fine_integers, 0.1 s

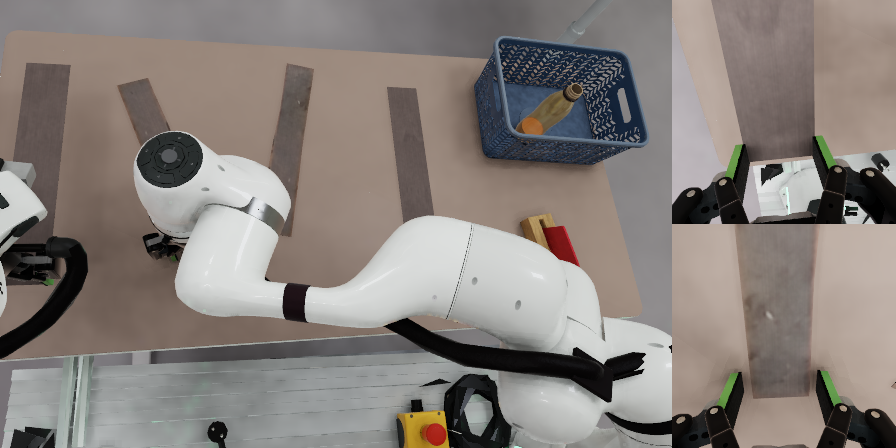R 387 263 8, 0 -1 -100, 35 -94 1, 73. L 313 489 103, 0 0 -100, 2 -100 0, 64. Camera 146 208 857, 31 -21 -93, -5 -98 20
38682,26257,801,30763,5628,9,7285,31335,48932,10311,31375,344,56,6429

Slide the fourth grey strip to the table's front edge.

38782,26252,649,30772,5621,10,6548,31337,48930,10310,31375,344,56,2445
